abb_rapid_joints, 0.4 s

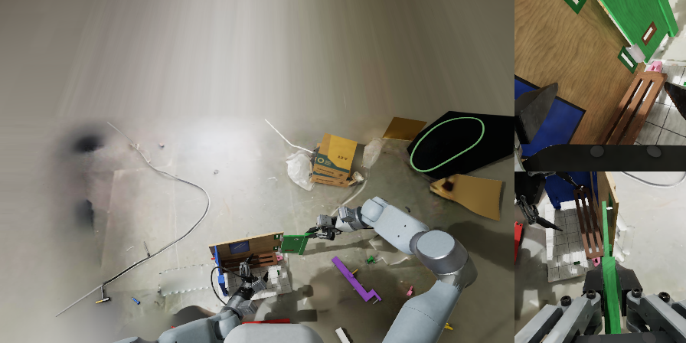R joints 26 52 -110 64 68 23 -47, 511 -152 252, -2 71 -71, 100 3 1, 12. L joints 51 -54 45 -86 -3 9 -36, 435 26 142, 85 -39 -37, -53 -57 -62, 100. Camera 41 14 1564, 50 2 -87, 1 -100 -2
T_ROB_R: MoveAbsJ [25.7,52.4,-109.9,63.8,68.1,23.5,-47.4], vmax, fine, tool0;
T_ROB_R: g_MoveTo 12.0;
T_ROB_L: MoveAbsJ [50.8,-54.5,44.8,-85.8,-3.0,8.9,-35.7], vmax, fine, tool0;
T_ROB_L: g_MoveTo 100.5;

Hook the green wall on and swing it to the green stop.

T_ROB_R: MoveAbsJ [26.3,53.1,-110.1,65.2,67.7,22.4,-46.1], vmax, fine, tool0;
T_ROB_R: g_MoveTo 0.0;
T_ROB_L: g_MoveTo 101.0;
